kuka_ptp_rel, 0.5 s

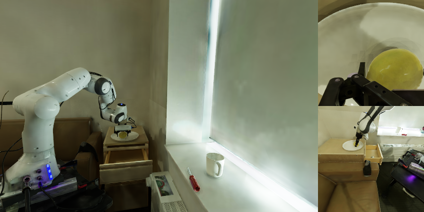R joints 7 58 16 -89 0 165 -37, 709 294 27, 24 30 -92, -77 64 0, 87. Camera -201 -843 520, 78 61 -14, 62 -79 2

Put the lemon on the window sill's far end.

PTP_REL {A1 -0.12, A2 0.00, A3 0.17, A4 0.03, A5 -0.39, A6 -0.05, A7 0.30}
GRIP(87.5)
